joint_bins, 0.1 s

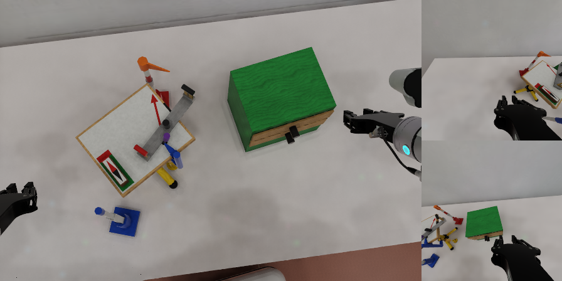R joints 14 50 67 132 53 -61 -113, 341 -288 233, 52 7 -85, -9 -99 -13, 30. L joints -18 -43 125 129 -48 -49 -61, 345 293 233, 52 -8 -85, -14 -99 1, 22. Camera 171 13 935, 25 -6 -97, -23 -97 0

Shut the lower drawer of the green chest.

done
